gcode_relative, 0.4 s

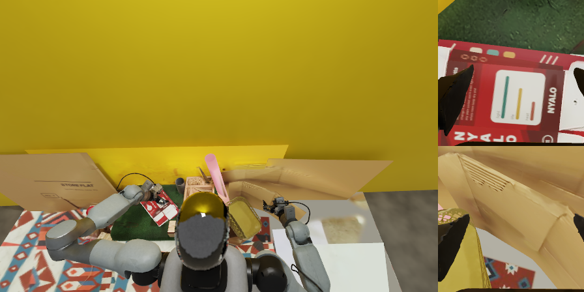R 421 -324 174, 79 23 -57, 28 -96 0, 92. L 442 350 49, 34 -30 -89, -61 -79 4, 89. Camera -101 -47 1322, 62 4 -79, 6 -100 0

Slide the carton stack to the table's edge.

T2 G91 G1 X18.5 Y-9.7 Z-6.2 A-0.1 B0.2 C-0.6 S90.2
